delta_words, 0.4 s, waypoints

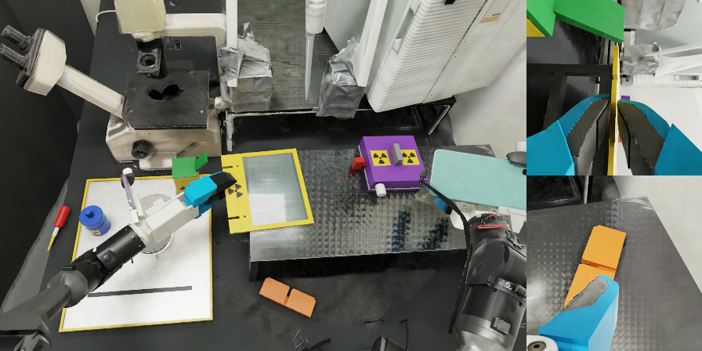R 425 629 355, 32 61 73, 94 -11 -32, 74. L -34 695 401, 74 8 67, 6 -100 5, 5. Camera 856, 5 86 51, 100 -6 0

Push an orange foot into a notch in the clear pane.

R right 21 down 9 near 5 tipaway 3 cw 7 tipleft 4 open 1 L right 2 up 11 away 1 tipaway 0 close 5
